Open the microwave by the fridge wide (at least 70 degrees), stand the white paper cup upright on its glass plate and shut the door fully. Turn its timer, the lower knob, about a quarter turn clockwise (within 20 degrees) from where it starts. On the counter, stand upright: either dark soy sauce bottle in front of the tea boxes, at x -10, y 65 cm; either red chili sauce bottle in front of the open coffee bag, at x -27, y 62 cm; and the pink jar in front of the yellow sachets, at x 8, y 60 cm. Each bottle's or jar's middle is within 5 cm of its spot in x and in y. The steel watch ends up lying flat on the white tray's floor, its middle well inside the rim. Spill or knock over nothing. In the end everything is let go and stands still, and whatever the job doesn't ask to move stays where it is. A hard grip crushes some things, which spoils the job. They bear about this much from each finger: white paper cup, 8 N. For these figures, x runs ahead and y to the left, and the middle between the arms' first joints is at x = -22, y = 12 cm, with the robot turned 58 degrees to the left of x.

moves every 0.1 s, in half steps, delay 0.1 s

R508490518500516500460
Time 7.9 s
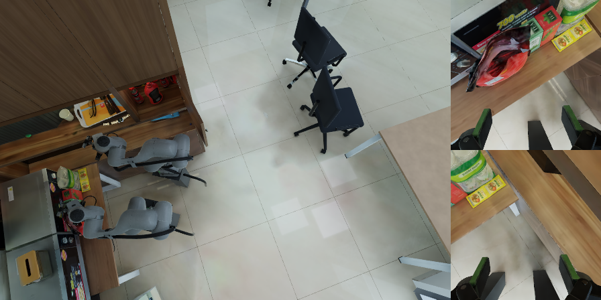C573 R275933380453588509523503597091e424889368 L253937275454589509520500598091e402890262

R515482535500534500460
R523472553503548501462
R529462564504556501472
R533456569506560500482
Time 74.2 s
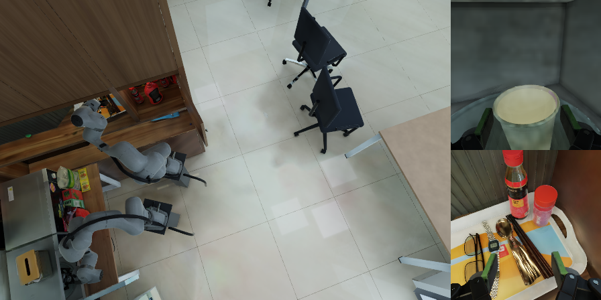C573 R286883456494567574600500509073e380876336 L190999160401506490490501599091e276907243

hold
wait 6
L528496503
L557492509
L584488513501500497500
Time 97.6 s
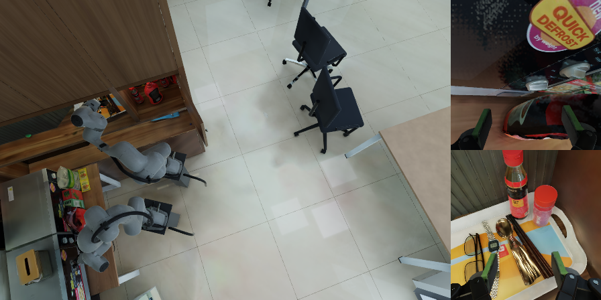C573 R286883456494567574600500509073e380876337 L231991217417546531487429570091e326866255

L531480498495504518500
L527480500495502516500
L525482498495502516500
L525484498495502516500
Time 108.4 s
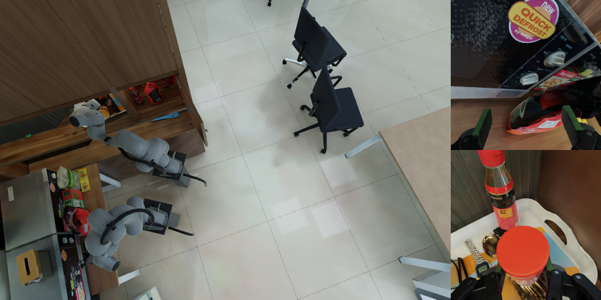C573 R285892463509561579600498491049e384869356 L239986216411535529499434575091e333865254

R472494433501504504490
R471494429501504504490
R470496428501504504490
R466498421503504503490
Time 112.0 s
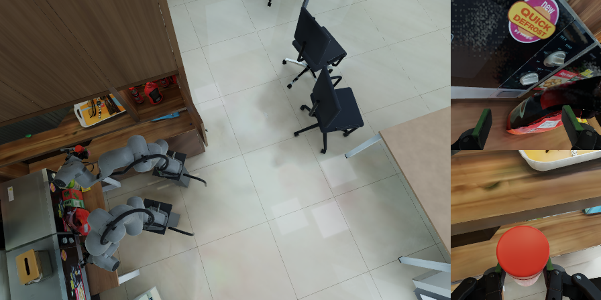C573 R245927379489562578599497516049e366866357 L239986216411535529499434575091e333865254

R457572482504490507490
R455576483502490508490
R453580484502488508490
R448588481502488508490
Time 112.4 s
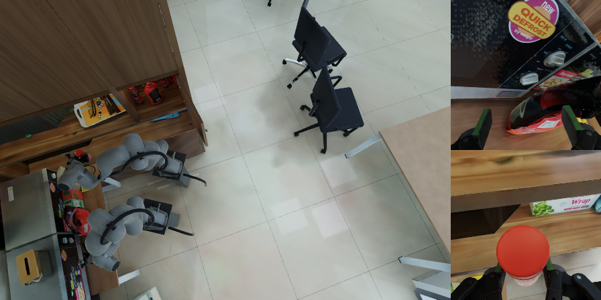C573 R241936375485561578598497521049e361865360 L239986216411535529499434575091e333865254

R456576487501490508490
R455580483500490506490
R452584482498488507490
R451592478498486507490
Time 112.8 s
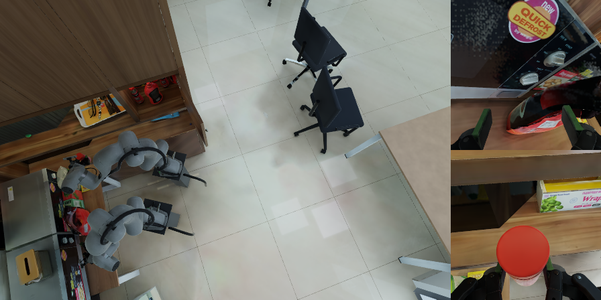C573 R237946372481560578596497526049e353865365 L239986216411535529499434575091e333865254

R458580480498488507490
R457584478496488508490
R456588474496484508490
R456594468496482508490
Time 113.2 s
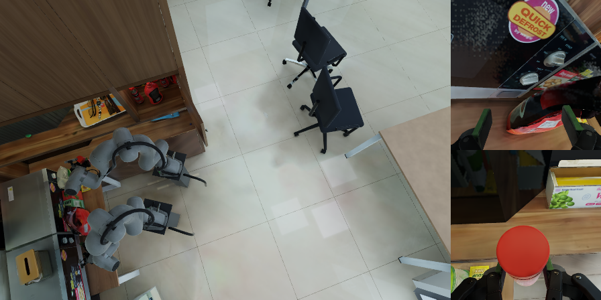C573 R231958370475560576594497533049e342867372 L239986216411535529499434575091e333865254

R464582472496486506490
R465586469496484506490
R461588470496482506490
R457594470496478508490
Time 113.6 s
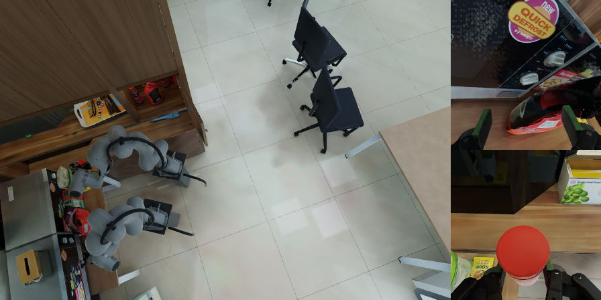C573 R227969366469560574591496541049e332870378 L239986216411535529499434575091e333865254

R464580474496482508490
R466584473496480506490
R466588471496476506490
R462594468496472506490
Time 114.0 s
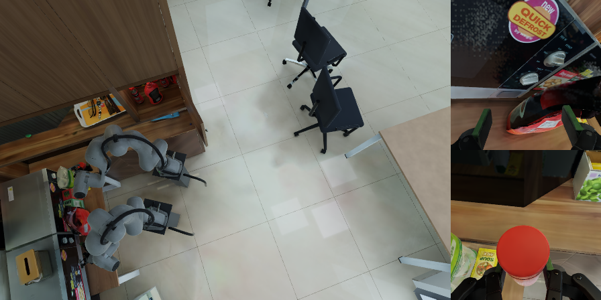C573 R223980363462560571587496550049e324874381 L239986216411535529499434575091e333865254

R472580471496478506490
R474584473494478506490
R474588471494476506490
R471592469494474506490
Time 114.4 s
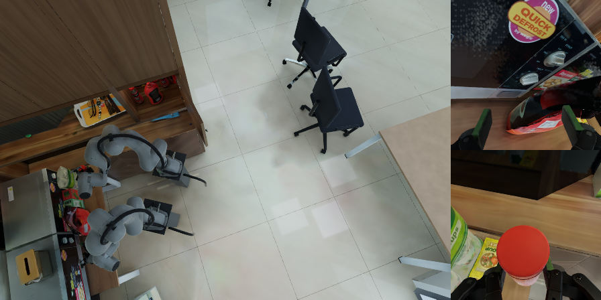C573 R219992360454560566580496560049e317879383 L239986216411535529499434575091e333865254

R479580473494478506490
R484576476493482504490
R486566477493486504490
R487558479493488504490
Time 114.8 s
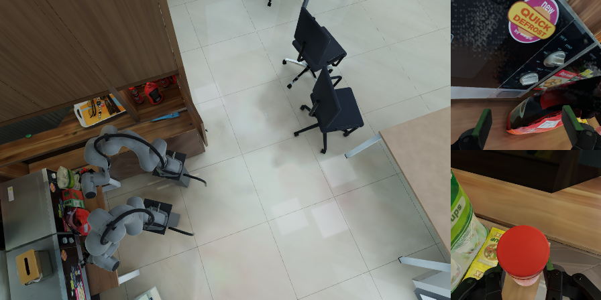C573 R216999358448560561574496567049e311884384 L239986216411535529499434575091e333865254

R487552479494490506490
R488538481494492506490
R488534483492494507490
R488528483491494505490
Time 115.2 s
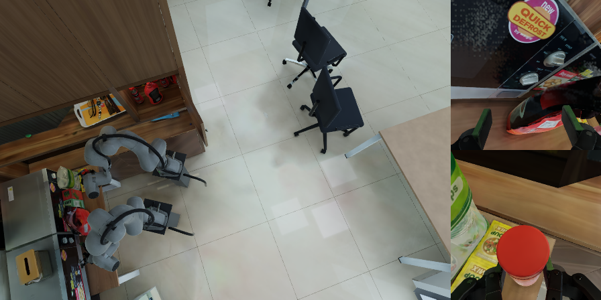C573 R216999358446559560572495569049e308887385 L239986216411535529499434575091e333865254

R489528485491496505490
R491524484491496505490
R491526484492496507490
R490526482492496507490
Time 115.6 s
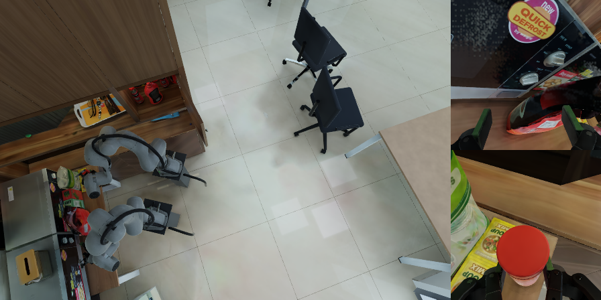C573 R215999358446560559571496570049e306889385 L239986216411535529499434575091e333865254

R491526484491496505490
R493522483493498504490
R491516486493498504490
R491512484494498506490
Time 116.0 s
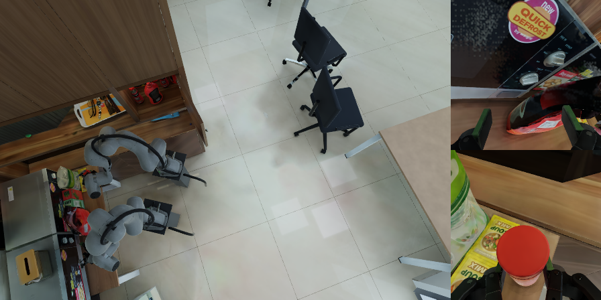C573 R215999357445560559571496570049e305890385 L239986216411535529499434575091e333865254

R491508486494498506490
R493508485494498506490
R494508487494498506490
R494508489493498504490
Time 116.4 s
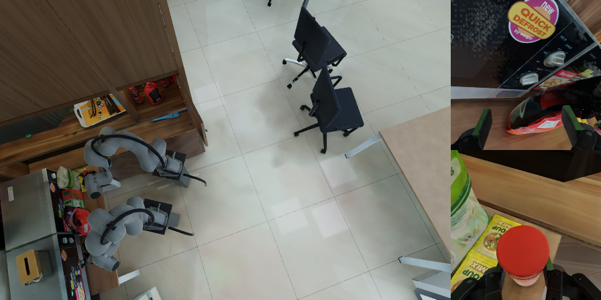C573 R215999357444559558571497571049e305890385 L239986216411535529499434575091e333865254

R498508492494498502490
R501508496
R501508497
R504508499
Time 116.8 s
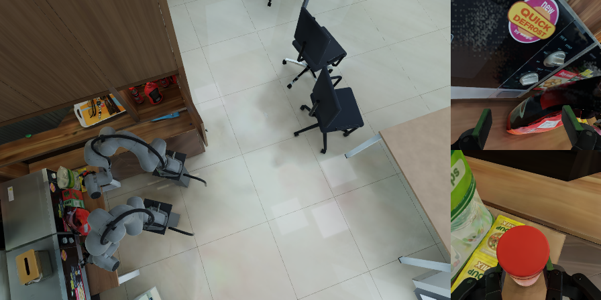C573 R214999356443559557570499571049e305890385 L239986216411535529499434575091e333865254

R504506499
R504506499
R504506499
R506506498497500499530
R506506498497500499530
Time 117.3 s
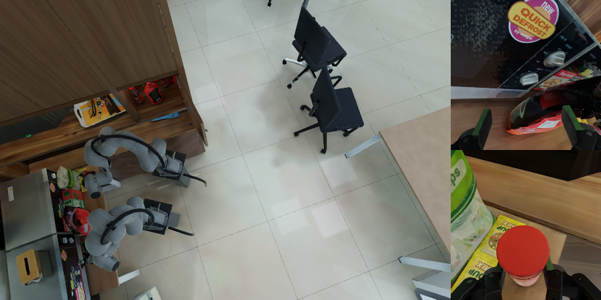C573 R214999356443559557570500571049e305890385 L239986216411535529499434575091e333865254

R506506498497500499530
R505502503500500500522
R504498505502500499513
R502494506
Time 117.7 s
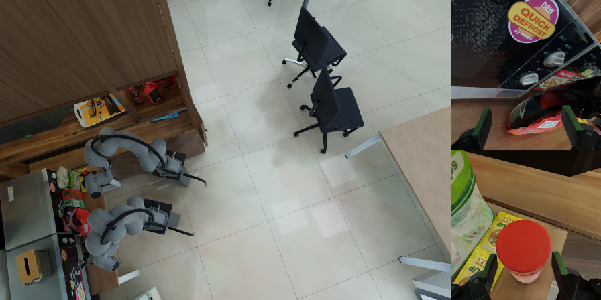C573 R214999355443561555570500571078e305891385 L239986216411535529499434575091e333865254

R502494506
R502494506
R502494506
R502494506
R501494504
R501494504
R503494501
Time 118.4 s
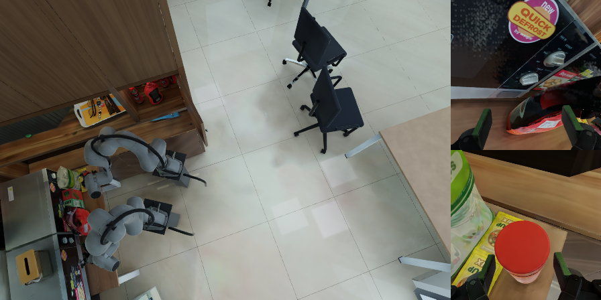C573 R214999355443561556570500571078e306890385 L239986216411535529499434575091e333865254

R515448489
R528404476
R526358477
R523330486
R508320506
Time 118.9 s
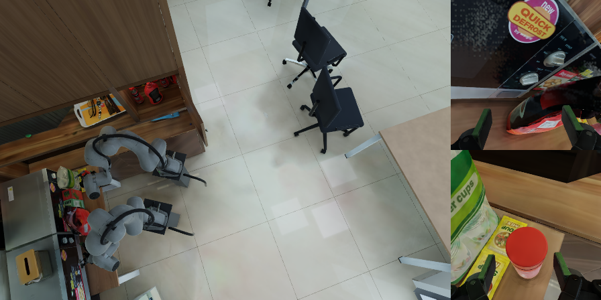C573 R216999352443560556570501571078e313883383 L239986216411535529499434575091e333865254

R498324520
R487332531
R480338536
R472342538
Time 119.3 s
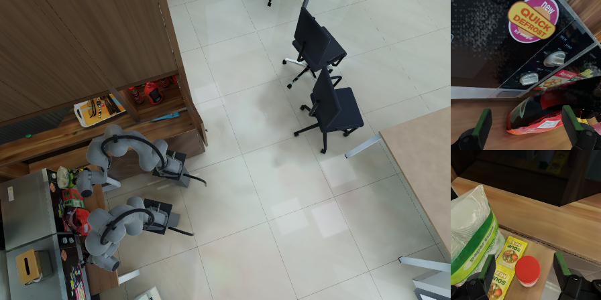C573 R213976356443559557571500571078e329872379 L239986216411535529499434575091e333865254

R464340537
R455340536
R448340535
R447342538496498499484
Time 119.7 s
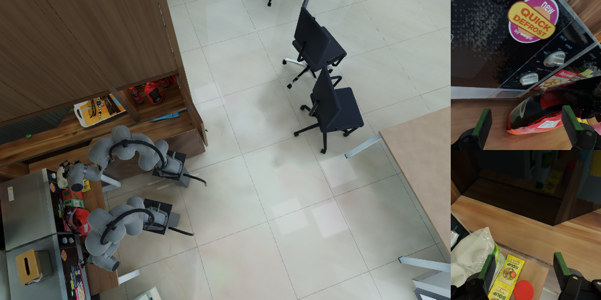C573 R208953363443559558571499570078e342867374 L239986216411535529499434575091e333865254

R448344542496498499484
R455346548496498499486
R461346550495496497500
R476346556495496497500
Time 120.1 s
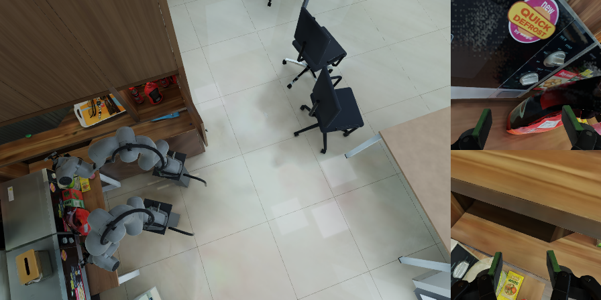C573 R203934371444558559572498570062e348865371 L239986216411535529499434575091e333865254

R487344559494496500500
R510348564494496500500
R528352569496496501500
R554366571496494501500
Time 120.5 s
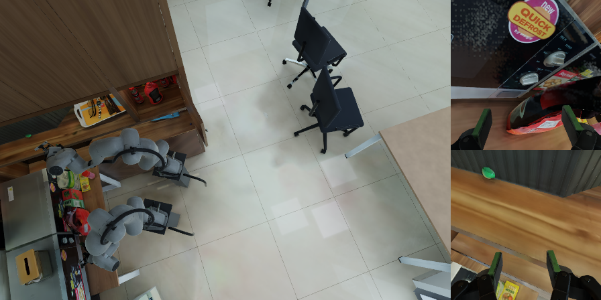C573 R203910383445560558572499570062e356865366 L239986216411535529499434575091e333865254

R576376572498494501500
R584404559498494501500
R587430548
R585452536496494501500
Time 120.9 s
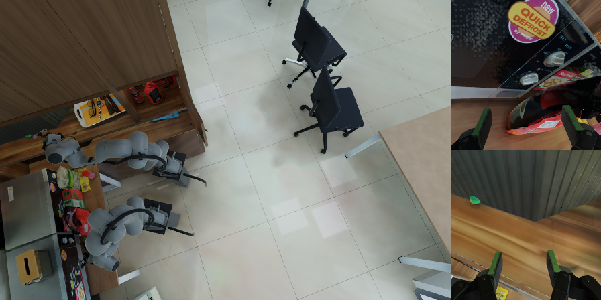C573 R213893395445559559572498570062e367865361 L239986216411535529499434575091e333865254

R564472523496494499500
R566480521496494499500
R566482523496494499500
R574482527496494501500
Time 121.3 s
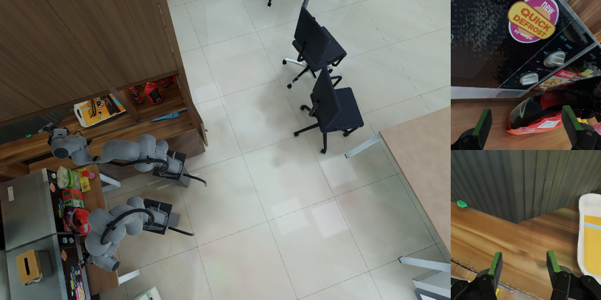C573 R223889400445559559572498569062e377866358 L239986216411535529499434575091e333865254

R561484520496494501500
R567484518496494501500
R571486517496492501500
R578486521496492501500
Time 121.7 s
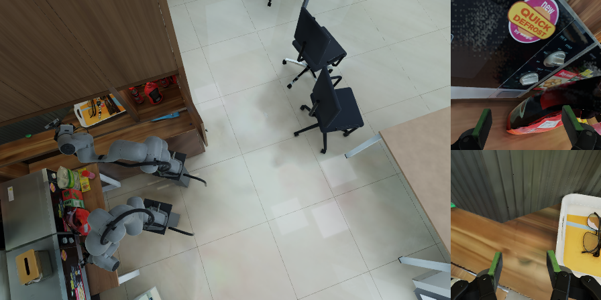C573 R235885406445559559573498569062e387869356 L239986216411535529499434575091e333865254

R566488517496492501500
R568486516496492501500
R571486513496494501500
R579484517496494501500
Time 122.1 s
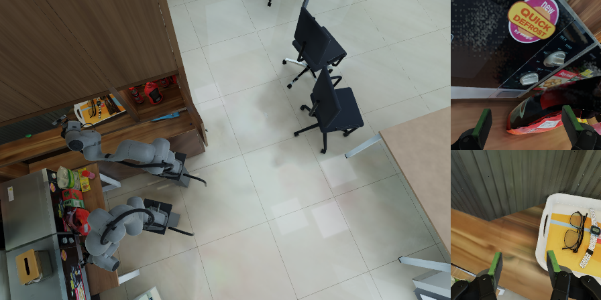C573 R246883411445558560572498569062e396873355 L239986216411535529499434575091e333865254

R566488510496494499500
R571488511496494499500
R576488509495494497500
R583486511495496497500
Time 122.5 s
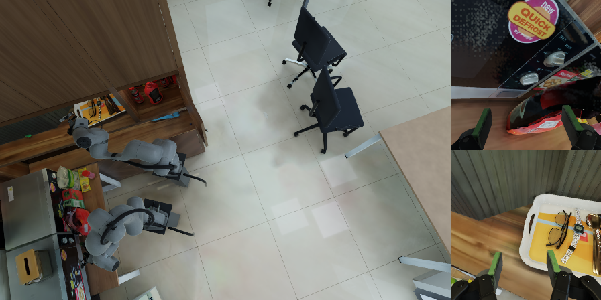C573 R257880415444557560573499569062e405878354 L239986216411535529499434575091e333865254

R569490507495494497500
R571488505496494499500
R575486503496494499500
R582484505496496499500
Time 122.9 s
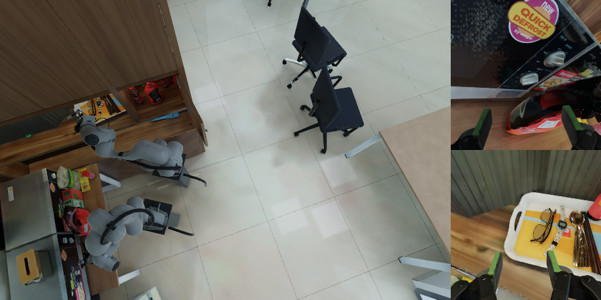C573 R269877418445557561573499568062e413884353 L239986216411535529499434575091e333865254

R568486501496496499500
R571486500
R573484500497496499500
R582482501
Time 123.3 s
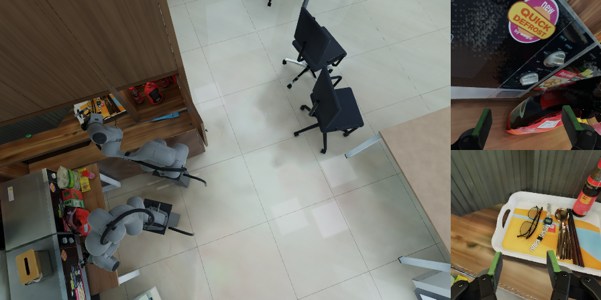C573 R281874420445557562575499567062e420890352 L239986216411535529499434575091e333865254

R566484498
R570482494498496501500
R573482493
R582480495498496501500
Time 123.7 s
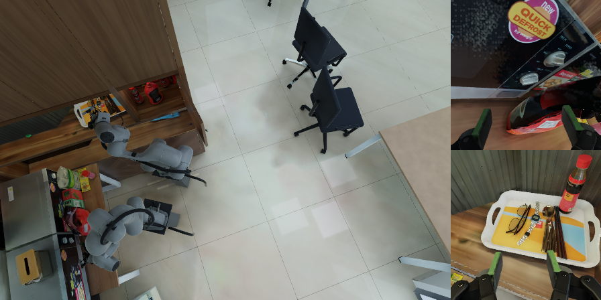C573 R292871421446556563576499566062e426897351 L239986216411535529499434575091e333865254

R568482495
R571480492500496500500
R572480489500498500500
R580476489
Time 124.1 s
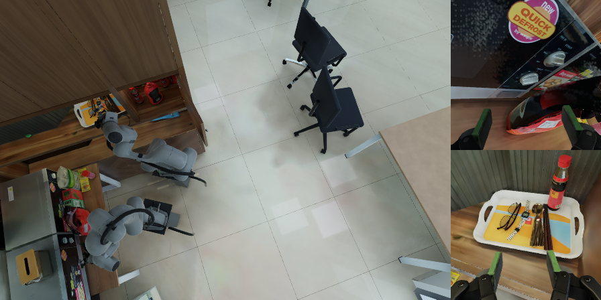C573 R304868421446555564577500564062e431905350 L239986216411535529499434575091e333865254

R568478489500498500500
R572474494502498499500
R577472498502500499500
R587470502502500499500
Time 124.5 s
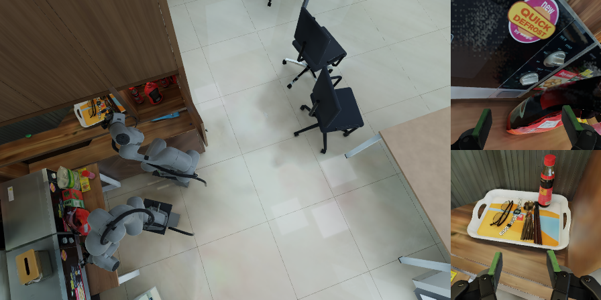C573 R315866420446553565578501563062e435913349 L239986216411535529499434575091e333865254

R573472504
R576474514502500499500
R578478521504500499500
R587478529504502499500
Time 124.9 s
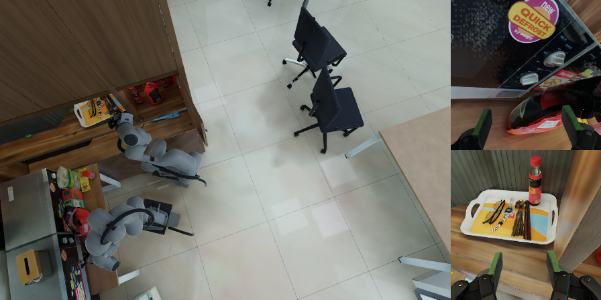C573 R327864421447552567579501562062e437920349 L239986216411535529499434575091e333865254

R573482525
R574486533
R574490541502500499500
R580492552
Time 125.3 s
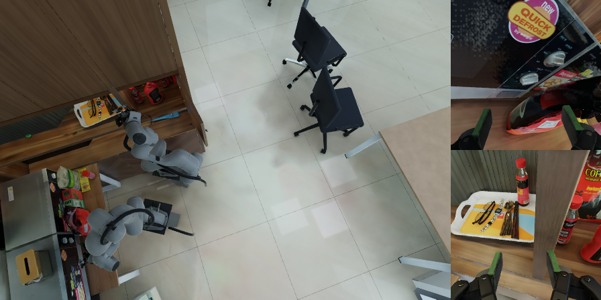C573 R337863424447550569580501560062e439925349 L239986216411535529499434575091e333865254

R567492544
R566496548501500497500
R566498555
R569502564503500497500
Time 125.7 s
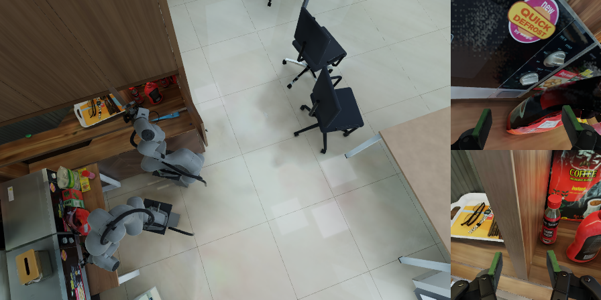C573 R347864431448549570581502559062e441930350 L239986216411535529499434575091e333865254

R558500555e497508490
R556504558e496506487
R556506564
R562506577504502499500
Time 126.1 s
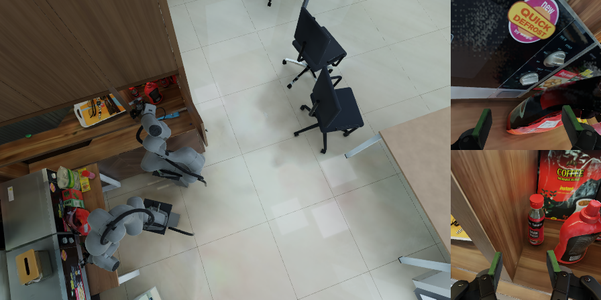C573 R357867440448549570581502559062e442934351 L239986216411535529499434575091e333865254

R549500566
R545502569e490490476
R545506574e486486471
R550510583
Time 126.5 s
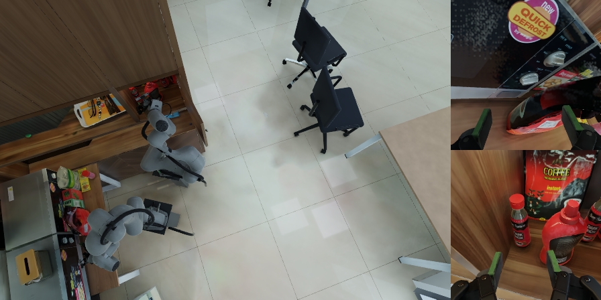C573 R364869449447548570581502559062e442936350 L239986216411535529499434575091e333865254

R544508572
R535506569503502497500e481468468
R526502563e481460466
R525502559
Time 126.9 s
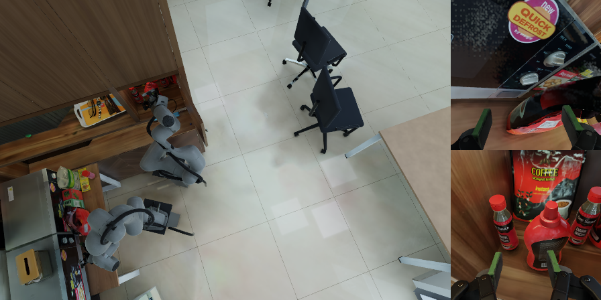C573 R370872457447547571580502559062e441937347 L239986216411535529499434575091e333865254

R520504555
R513502548e473446460
R510500543e470442459
R508500539
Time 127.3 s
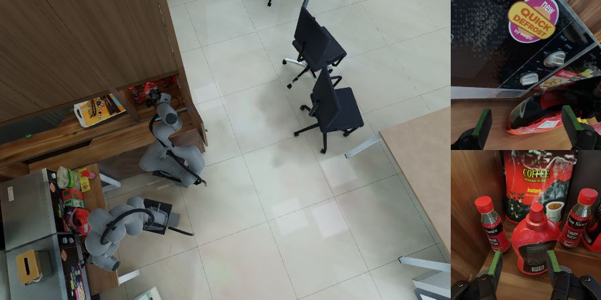C573 R373873462447546571581501559062e439936345 L239986216411535529499434575091e333865254

R510500537
R507498536e469442462
R505498534e468442464
R506498532
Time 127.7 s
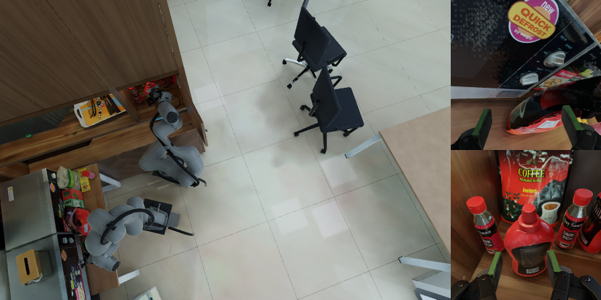C573 R375874465448546572581501559062e437933341 L239986216411535529499434575091e333865254

R505496528
R501494523e476456478
R498492521e480460483
R498494520
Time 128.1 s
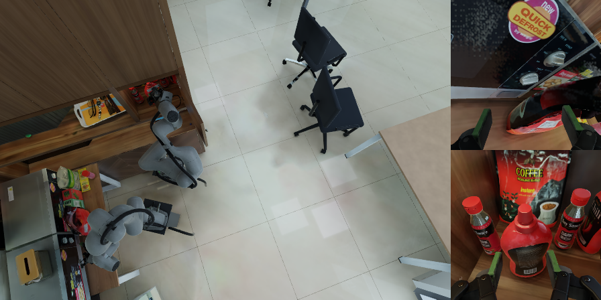C573 R375874466448547572581500558062e435930339 L239986216411535529499434575091e333865254

R500494521
R502494518
R502494514
R502494508
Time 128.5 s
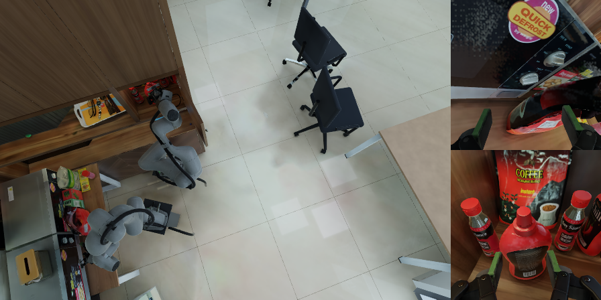C573 R375874468448547571581500559062e434927337 L239986216411535529499434575091e333865254

R501494504
R502496499
hold
R499500496
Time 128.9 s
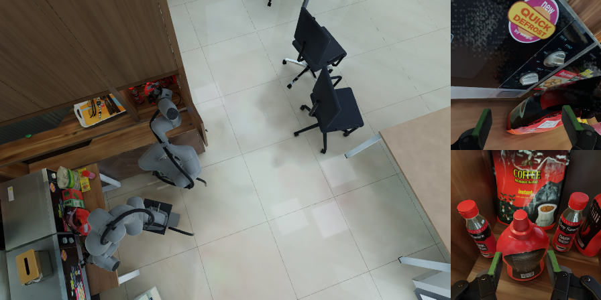C573 R375874469449548571581500558062e433924337 L239986216411535529499434575091e333865254

R498500494
R498502494
R498502494
R498502494
R498502494
R498502494
R496502495
R496502495
R497502497
R495504497
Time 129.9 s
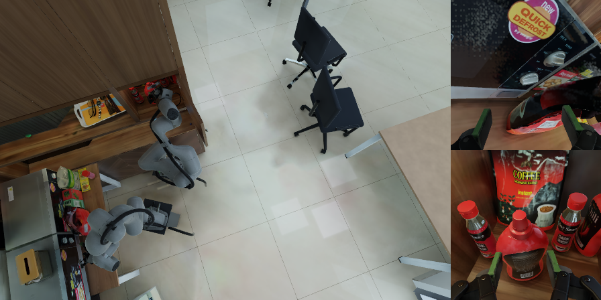C573 R376873469449547572581500558062e433925337 L239986216411535529499434575091e333865254

R495504497
R495502497
R497502499
hold
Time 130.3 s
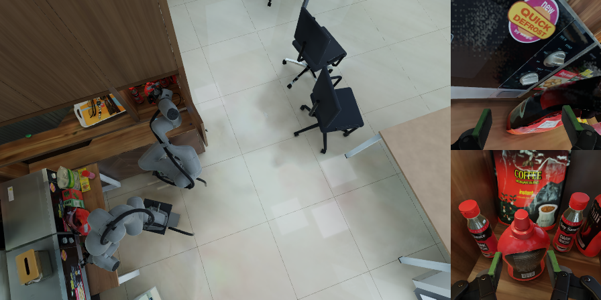C573 R375874468448547571581500559062e433925337 L239986216411535529499434575091e333865254

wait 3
R487500519
R472500538
R459502555
R452500572e491436524
R456500579e486428523
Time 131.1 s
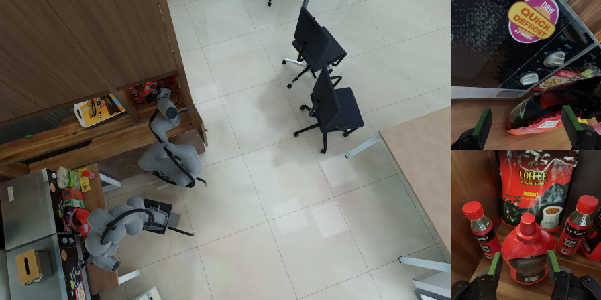C573 R370874471446547570579500561062e434923340 L239986216411535529499434575091e333865254

R464500577500508500500
R473500567500508500500
R481498559501508502500
R491496545501508502500
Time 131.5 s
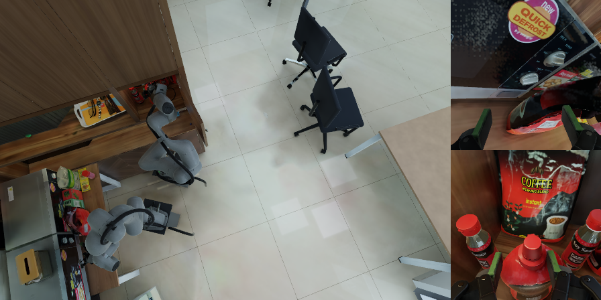C573 R364875478446547570579499561062e433917343 L239986216411535529499434575091e333865254

R496498535499508503500
R501498529499508503500
R502498527499508503500
R502498527499506503460
